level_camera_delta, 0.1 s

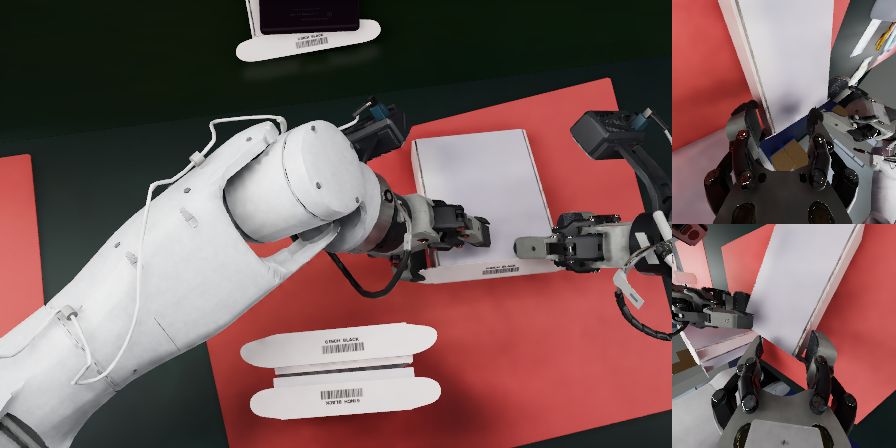R 206 818 159, -65 75 14, 76 61 23, 61. L 117 823 159, 63 77 -4, 77 -62 17, 62. Camera 919, 0 98 21, 100 0 0

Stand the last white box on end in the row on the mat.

R494460500501499501499 L504455501501501498498
